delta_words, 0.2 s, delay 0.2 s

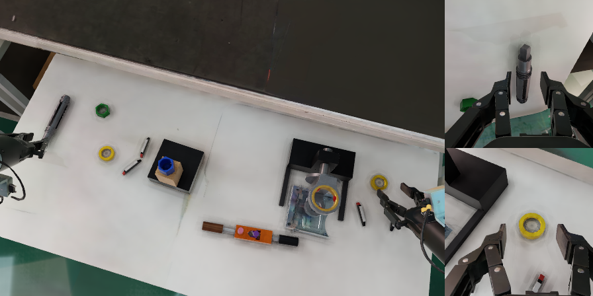R 425 873 213, -21 63 75, 96 1 27, 59. L -486 869 350, -5 85 52, -95 -20 25, 35. Camera 931, 0 94 35, 100 0 0

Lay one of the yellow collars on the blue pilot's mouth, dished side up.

R right 6 down 10 tipnear 1 cw 1 tipright 1 open 1 L right 0 tipaway 0 open 1
